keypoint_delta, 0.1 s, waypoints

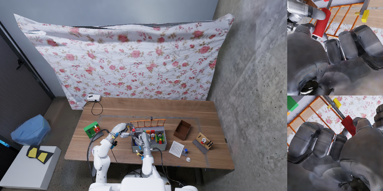R -88 1019 511, -76 35 55, -58 0 -81, 19, tips -49 -147 232, -48 -174 232, -22 -137 133, -3 -139 130, 16 -145 125. L -86 991 512, 69 72 10, -16 1 99, 18, tips -72 149 219, -73 178 220, -35 144 124, -15 144 123, 4 153 118. Camera 1332, -1 76 65, 100 2 0

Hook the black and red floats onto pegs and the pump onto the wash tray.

R498501498489498485511498515t500500500i500500500 L498500502496500523504500477t494490503i497508501
